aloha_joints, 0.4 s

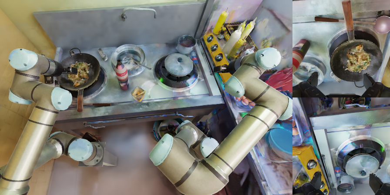R joints 44 -126 110 -96 -70 -41, 379 -438 357, 49 -1 -87, 2 100 0, 88. L joints 72 -126 111 -103 -81 -15, 378 429 355, 49 1 -87, 0 100 1, 88. Camera -129 -2 1016, 46 -1 -89, -1 -100 0
[1.260, -2.199, 1.942, -1.806, -1.421, -0.263, 1.00, 0.766, -2.203, 1.916, -1.676, -1.221, -0.709, 1.00]

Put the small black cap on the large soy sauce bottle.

[1.260, -2.199, 1.942, -1.806, -1.421, -0.263, 1.00, 0.734, -2.165, 1.921, -1.699, -1.241, -0.808, 1.00]
